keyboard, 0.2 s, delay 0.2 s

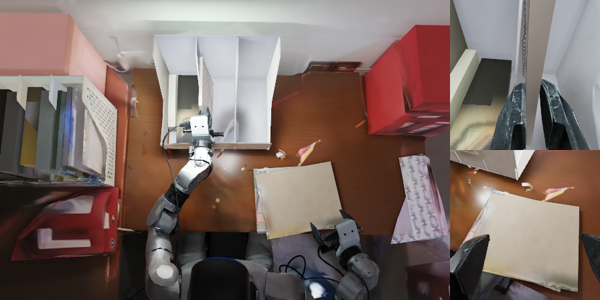R 276 993 -1, -32 59 74, 93 4 37, 82. L -60 1035 315, 3 27 96, 99 -11 0, 10. Camera 1176, 0 98 19, 100 0 0

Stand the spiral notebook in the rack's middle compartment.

L> f6 x10
